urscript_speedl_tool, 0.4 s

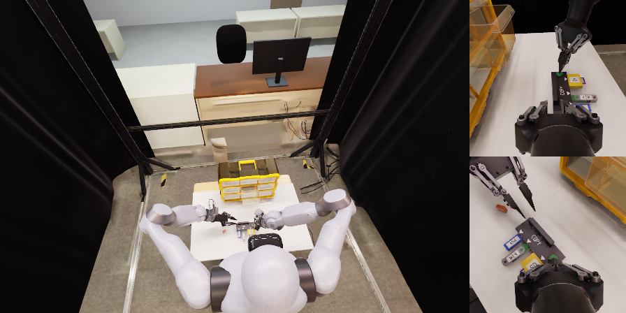R 87 1333 479, -33 91 25, 58 -1 81, 0. L -31 1316 495, 76 64 5, 7 0 -100, 27. Camera 1383, -2 78 63, 100 3 0

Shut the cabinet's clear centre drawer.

speedl(in_tool([0.042, 0.022, -0.065, -0.27, 0.14, -0.43]), a=5) # right
rq_move(255) # right
speedl(in_tool([0.000, 0.000, 0.000, 0.00, 0.00, 0.00]), a=5) # left
rq_move(179) # left
